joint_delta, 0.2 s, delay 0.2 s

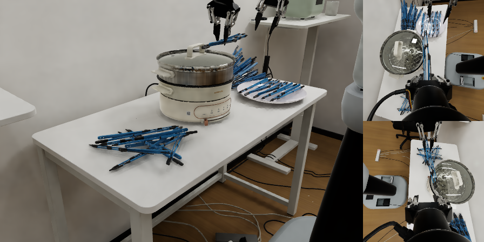R joints 84 54 -119 115 78 -25 -33, 417 -93 325, 13 32 -94, 99 -2 13, 55. L joints -90 -65 132 -115 -91 15 26, 434 128 312, 18 -26 -95, -98 -15 -15, 23. Camera -132 948 483, 61 -69 -40, -75 -66 0

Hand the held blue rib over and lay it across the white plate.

R534553519498557494514501 L499469447495509484511477
